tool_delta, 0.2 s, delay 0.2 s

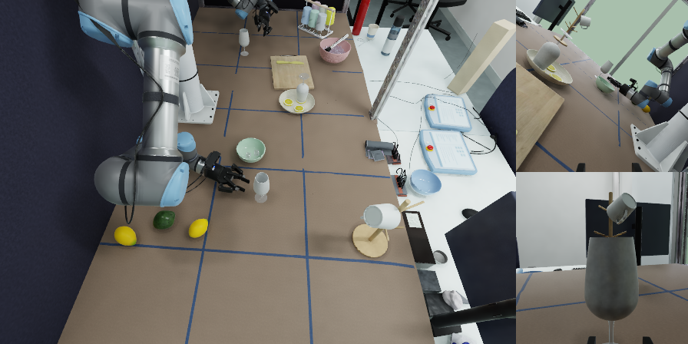R -46 943 591, 91 12 -40, -41 0 -91, 44. L 34 857 1679, -10 17 -98, -77 -64 -3, 44. Camera 1004, 1 82 57, 100 -1 0

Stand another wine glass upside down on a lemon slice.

R500500500500500500501 L375538429500510575499
